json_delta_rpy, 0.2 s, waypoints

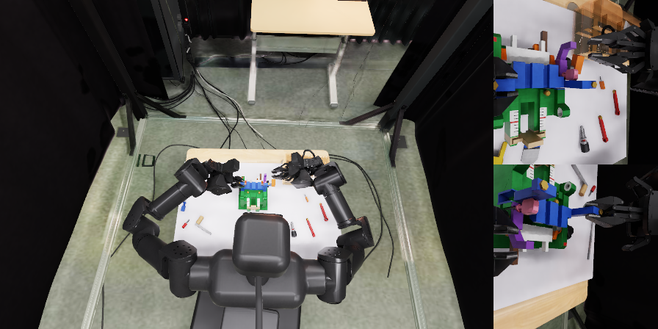R 480 -88 151, 1 87 -49, 100 1 3, 17. L 416 68 166, 1 -71 -71, -100 -1 0, 12. Camera -88 36 1337, 46 1 -89, 3 -100 1

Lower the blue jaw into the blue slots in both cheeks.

{"right": {"position": {"x": 0.0, "y": 0.0, "z": -0.1}, "rotation": {"roll": 0.0, "pitch": -0.1, "yaw": 0.0}, "grip": 0.15}, "left": {"position": {"x": -0.9, "y": 0.0, "z": -3.7}, "rotation": {"roll": 0.0, "pitch": 0.3, "yaw": -0.2}, "grip": 0.00}}
